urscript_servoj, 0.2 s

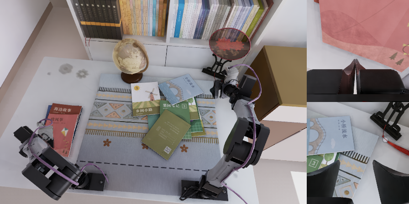R joints -19 106 72 -3 -36 -23, 489 -350 144, 81 35 -48, 39 -92 -1, 70. L joints 58 70 30 -33 0 43, 89 466 27, 16 26 -95, 27 -94 -21, 0. Camera -100 -35 966, 50 2 -87, 7 -100 2
servoj([-0.3259, 1.8426, 1.2593, -0.0502, -0.6272, -0.3946]) # right
rq_move(50) # right
servoj([1.0064, 1.2158, 0.5313, -0.5768, -0.0036, 0.7456]) # left
rq_move(255) # left

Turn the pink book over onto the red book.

rq_move(49) # right
servoj([0.9973, 1.2311, 0.4969, -0.5614, -0.0082, 0.7301]) # left
